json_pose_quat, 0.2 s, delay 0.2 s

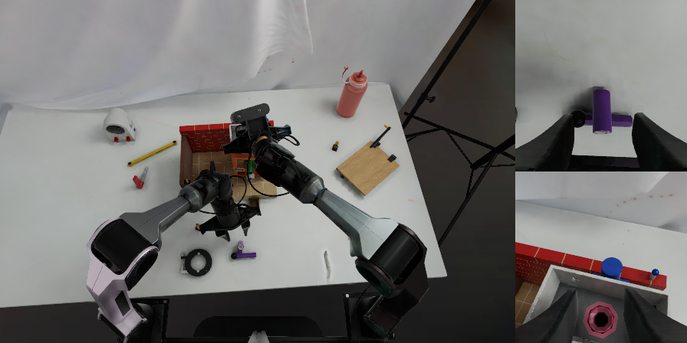R 428 3 261, 75 23 -63, 30 -95 1, 35. L 212 51 66, -29 -16 -94, 27 -96 8, 43. Camera -7 -10 940, 42 0 -91, -3 -100 -1
{"right": {"position": [0.428, 0.003, 0.261], "rotation": [0.060, -0.891, -0.139, -0.428], "gripper": 0.035}, "left": {"position": [0.212, 0.051, 0.066], "rotation": [0.063, 0.977, 0.127, -0.158], "gripper": 0.043}}

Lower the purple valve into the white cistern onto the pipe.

{"left": {"position": [0.210, 0.052, 0.065], "rotation": [0.056, 0.977, 0.126, -0.161], "gripper": 0.042}}
